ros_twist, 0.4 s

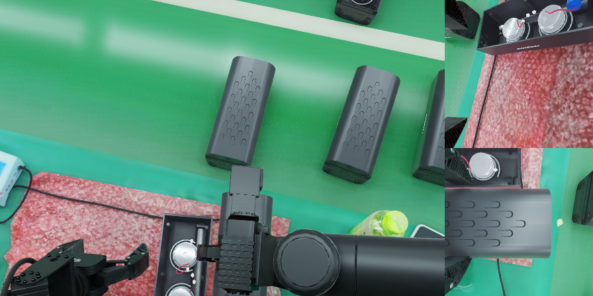R 330 -5 101, 10 1 -99, 8 -100 0, 92. L 310 210 123, 51 -14 -85, -8 97 -21, 108. Camera 215 10 985, 33 6 -94, 18 -98 0

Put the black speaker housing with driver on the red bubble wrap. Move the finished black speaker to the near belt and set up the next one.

right_twist: {linear: {x: -0.052, y: 0.117, z: -0.005}, angular: {x: 0.00, y: 0.00, z: 0.01}}
right_gripper: {position: 0.050}
left_twist: {linear: {x: 0.070, y: 0.123, z: 0.035}, angular: {x: 0.00, y: 0.00, z: 0.00}}
left_gripper: {position: 0.108}
